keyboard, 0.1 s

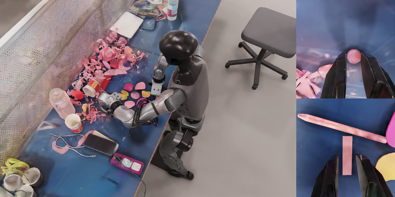R 39 1140 739, -6 94 -33, -98 1 20, 20. L -203 1145 631, 5 100 7, 83 0 -56, 17. Camera 1158, -1 84 54, 100 1 0

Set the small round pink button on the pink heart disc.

R> z6 L> x6
